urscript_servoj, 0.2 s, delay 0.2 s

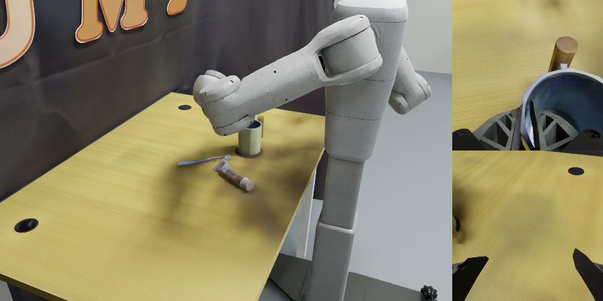R joints -125 -79 152 -121 1 29 82, 250 -393 163, 74 34 -58, 38 -92 -6, 82. L joints 28 -61 -2 -88 -38 24 -41, 358 -120 98, -12 -69 -71, -99 17 0, 8. Camera -93 1096 696, 34 -81 -48, -92 -39 0
servoj([-2.1805, -1.3865, 2.6517, -2.1059, 0.0112, 0.5038, 1.4317]) # right
rq_move(0) # right
servoj([0.4803, -1.0701, -0.0302, -1.5444, -0.6579, 0.4130, -0.7143]) # left
rq_move(231) # left

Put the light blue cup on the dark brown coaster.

servoj([0.4859, -1.0676, -0.0327, -1.5455, -0.6555, 0.4020, -0.7119]) # left
rq_move(105) # left
